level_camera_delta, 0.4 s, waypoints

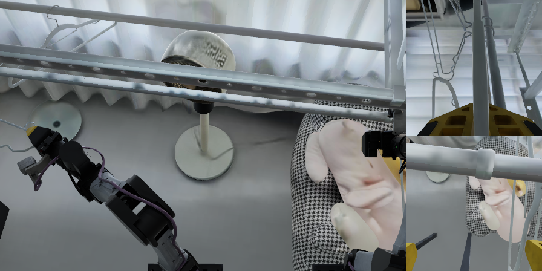R 458 1127 519, 1 88 48, 100 -1 0, 94. L -454 1203 585, -82 -2 57, 1 -100 -3, 6. Camera 1445, 0 90 43, 100 0 0

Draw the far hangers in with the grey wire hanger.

R500500500 L499502499498499499494
